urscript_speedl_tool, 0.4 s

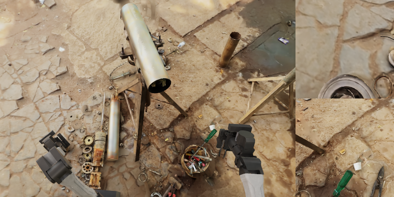R 399 972 267, 3 67 74, 100 2 -6, 73. L -558 1296 306, -45 77 46, 71 0 70, 64. Camera 1387, 1 89 46, 100 -1 0

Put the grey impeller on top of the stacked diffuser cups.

speedl(in_tool([0.000, 0.000, 0.000, 0.00, 0.00, 0.00]), a=5) # right
rq_move(3) # right
speedl(in_tool([-0.001, -0.001, 0.000, 0.00, 0.00, 0.00]), a=5) # left
rq_move(70) # left
